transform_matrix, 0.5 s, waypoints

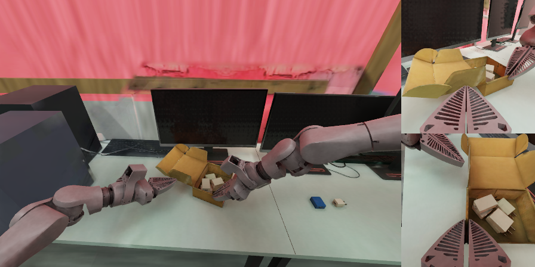R 456 -28 54, 22 53 -82, 92 -39 0, 6. L 500 144 81, 61 -67 -42, -74 -67 0, 0. Base. Camera 49 24 607, 84 2 -54, 3 -100 1
right matrix: 0.317 0.922 0.221 0.456 0.756 -0.387 0.528 -0.028 0.573 0.000 -0.820 0.054; gripper: 0.006
left matrix: 0.286 -0.739 0.610 0.500 -0.308 -0.674 -0.672 0.144 0.907 0.004 -0.420 0.081; gripper: 0.000
base: 0.000 0.000 0.000

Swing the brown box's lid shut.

right matrix: 0.318 0.922 0.222 0.456 0.756 -0.387 0.527 -0.028 0.572 0.000 -0.820 0.054; gripper: 0.002
left matrix: 0.288 -0.742 0.605 0.498 -0.312 -0.670 -0.674 0.145 0.905 0.006 -0.425 0.050
